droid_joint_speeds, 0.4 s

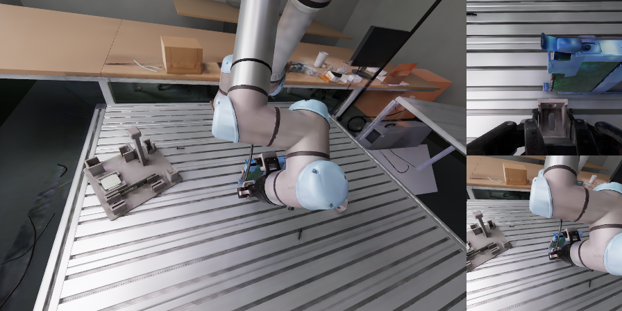R joints 71 -62 100 -100 -99 -17, 475 -71 34, -50 -1 -86, 0 100 -1, 35. Camera 721 -290 508, -61 32 -73, 29 94 17

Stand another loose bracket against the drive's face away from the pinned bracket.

[0.07, -0.02, 0.05, -0.02, 0.03, 0.06, 1.00]
